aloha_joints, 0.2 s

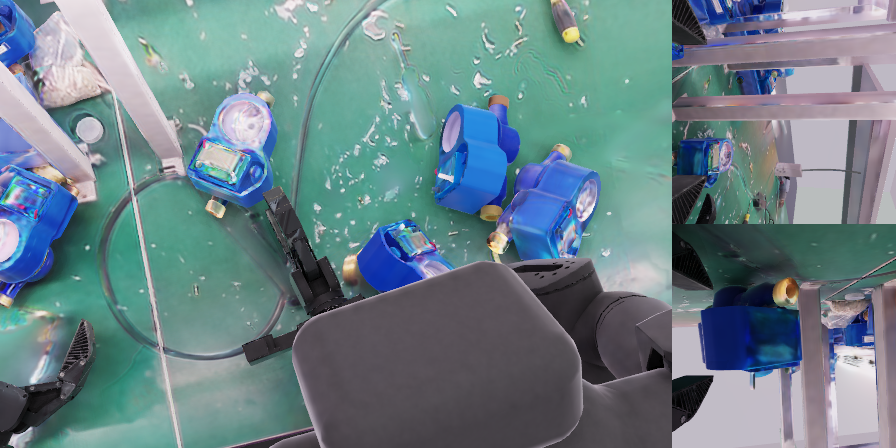R joints -26 -7 99 -75 3 61 -66, 389 67 74, 97 22 0, 1 -4 100, 76. L joints 65 80 -6 -98 46 -67 1, 295 337 237, 84 -53 -7, -54 -84 -1, 108. Camera 68 56 1176, 23 -6 -97, -24 -97 0
[1.137, 1.394, -0.110, -1.719, 0.809, -1.167, 0.021, 1.00, -0.452, -0.119, 1.721, -1.314, 0.054, 1.071, -1.159, 0.71]

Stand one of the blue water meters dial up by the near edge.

[1.137, 1.394, -0.110, -1.719, 0.809, -1.167, 0.021, 1.00, -0.478, -0.079, 1.703, -1.234, 0.045, 1.026, -1.141, 0.70]
